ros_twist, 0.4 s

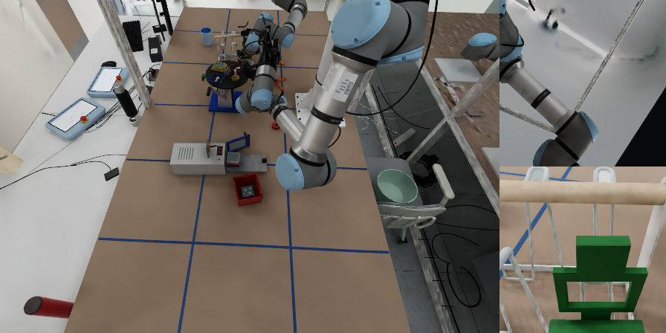R 430 -375 95, 17 -69 -71, -97 -23 0, 64. L 309 96 493, -12 -94 31, 50 21 84, 72. Camera 377 1107 1048, 1 -55 -83, -100 -3 1

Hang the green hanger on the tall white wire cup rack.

right_twist: {linear: {x: 0.003, y: -0.013, z: -0.001}, angular: {x: 0.00, y: 0.00, z: 0.00}}
right_gripper: {position: 0.024}
left_twist: {linear: {x: 0.000, y: 0.000, z: 0.000}, angular: {x: 0.00, y: 0.00, z: 0.00}}
left_gripper: {position: 0.072}
